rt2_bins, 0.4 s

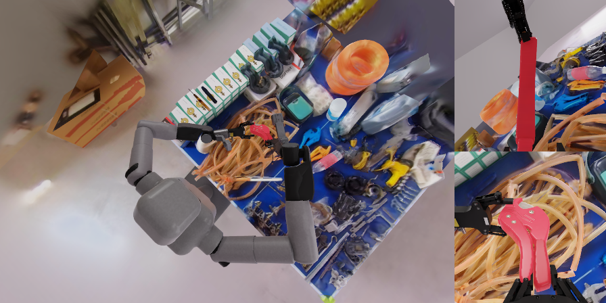R 509 -104 318, 24 28 -93, 75 -67 -1, 23. L 519 9 209, 76 -65 -4, -51 -56 -66, 67. Camera 231 -52 1217, 10 9 -99, 65 -76 0

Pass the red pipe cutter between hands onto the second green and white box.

0 128 128 128 128 128 128 255 132 125 128 127 128 128 211
